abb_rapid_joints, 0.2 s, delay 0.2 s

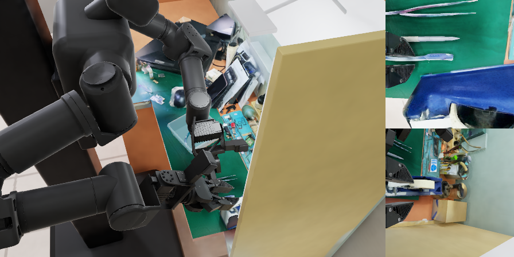R joints 81 -23 -44 -158 -48 26 0, 257 -342 209, 79 10 -60, 12 -99 0, 33. L joints -58 2 -104 -91 144 -6 54, 242 -236 29, -1 -42 -91, 0 -91 42, 15. Camera 52 -737 988, 16 64 -75, 97 -25 -1
T_ROB_R: MoveAbsJ [80.6,-22.8,-43.8,-157.9,-48.0,26.0,-0.4], vmax, fine, tool0;
T_ROB_R: g_MoveTo 32.6;
T_ROB_L: MoveAbsJ [-58.0,2.3,-103.6,-91.3,144.3,-5.7,54.1], vmax, fine, tool0;
T_ROB_L: g_MoveTo 15.1;

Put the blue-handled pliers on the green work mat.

T_ROB_R: g_MoveTo 32.1;
T_ROB_L: MoveAbsJ [-62.2,9.1,-101.7,-101.8,143.7,-2.8,59.3], vmax, fine, tool0;
T_ROB_L: g_MoveTo 29.5;
